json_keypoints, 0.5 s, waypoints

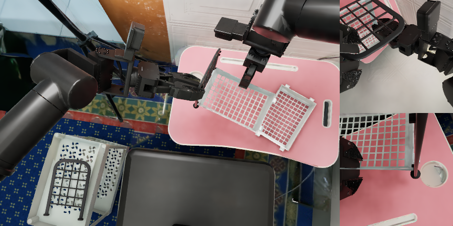R 373 -120 150, -23 3 -97, 91 -36 -22, 2. L 297 27 293, 1 -94 -35, -75 -24 62, 13. Camera 129 35 867, 17 10 -98, 10 -99 -8
{"right": {"points": [400.5, -123.9, 267.1, 363.2, -116.3, 152.8, 383.6, -124.4, 147.8]}, "left": {"points": [296.1, 139.4, 334.8, 285.0, 22.9, 303.5, 309.8, 30.9, 282.8]}}

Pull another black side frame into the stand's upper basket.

{"right": {"points": [400.1, -123.3, 267.2, 363.6, -115.7, 152.7, 381.7, -122.9, 148.2]}, "left": {"points": [296.0, 139.8, 317.1, 290.0, 25.0, 281.1, 304.9, 29.9, 268.7]}}
